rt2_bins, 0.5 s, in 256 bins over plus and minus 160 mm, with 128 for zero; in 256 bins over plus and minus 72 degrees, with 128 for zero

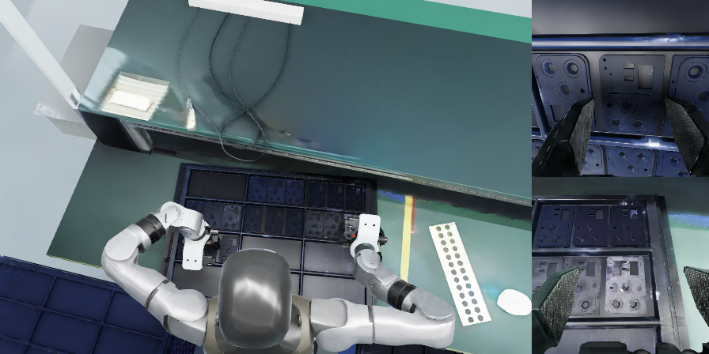R 245 -258 86, 78 -9 -62, -10 -99 1, 82. L 196 149 30, -12 -11 -99, 10 99 -12, 55. Camera -26 -8 1079, 38 0 -93, 0 -100 1

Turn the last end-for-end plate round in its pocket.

0 128 128 128 128 128 128 0 129 133 128 127 128 128 83
